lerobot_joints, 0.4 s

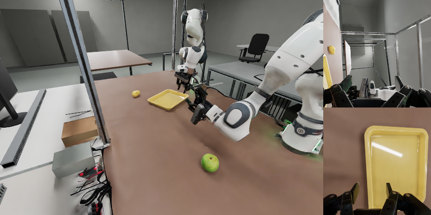R joints 45 4 6 -136 -20 132 45, 328 -190 141, 11 -25 -96, 37 -89 28, 55. L joints 7 28 -24 -131 -117 95 76, 498 128 284, 17 -94 30, -5 29 95, 84. Camera 964 732 624, -38 -78 -50, -90 44 -1
{"right_j1.pos": 44.7, "right_j2.pos": 4.1, "right_j3.pos": 6.1, "right_j4.pos": -135.7, "right_j5.pos": -20.5, "right_j6.pos": 131.8, "right_j7.pos": 44.7, "right_grip.pos": 65, "left_j1.pos": 6.9, "left_j2.pos": 27.7, "left_j3.pos": -24.4, "left_j4.pos": -130.8, "left_j5.pos": -116.8, "left_j6.pos": 94.8, "left_j7.pos": 75.6, "left_grip.pos": 100}

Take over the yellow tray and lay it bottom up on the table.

{"right_j1.pos": 50.2, "right_j2.pos": 16.0, "right_j3.pos": 6.0, "right_j4.pos": -129.1, "right_j5.pos": -33.1, "right_j6.pos": 123.4, "right_j7.pos": 58.5, "right_grip.pos": 64, "left_j1.pos": 6.9, "left_j2.pos": 27.7, "left_j3.pos": -24.4, "left_j4.pos": -130.8, "left_j5.pos": -116.8, "left_j6.pos": 95.0, "left_j7.pos": 75.6, "left_grip.pos": 100}
